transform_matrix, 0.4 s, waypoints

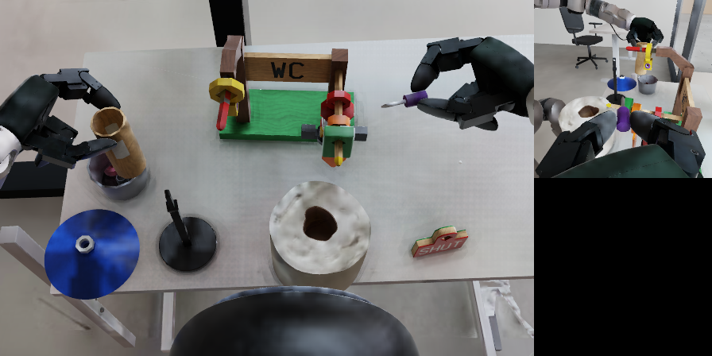R 380 -144 202, -23 94 -25, 97 24 -1, 12, tips -13 77 129, -13 98 127, -50 44 61. L 359 208 185, 3 -95 -30, 100 4 -3, 39, tips 29 62 122, 32 109 128, 53 42 46. Camera -8 5 766, 46 3 -89, 1 -100 -3
right matrix: -0.051 0.971 -0.232 0.380 0.247 0.237 0.940 -0.144 0.968 -0.009 -0.252 0.202; gripper: 0.012; thumb: -0.013 0.077 0.129; index: -0.013 0.098 0.127; middle: -0.050 0.044 0.061
left matrix: -0.038 0.999 0.026 0.359 0.296 0.036 -0.954 0.208 -0.954 -0.028 -0.297 0.185; gripper: 0.039; thumb: 0.029 0.062 0.122; index: 0.032 0.109 0.128; middle: 0.053 0.042 0.046

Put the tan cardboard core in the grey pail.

right gripper: 0.000
left matrix: -0.049 0.989 0.138 0.379 0.313 0.147 -0.938 0.233 -0.949 -0.003 -0.316 0.163; gripper: 0.000; index: 0.032 0.110 0.128
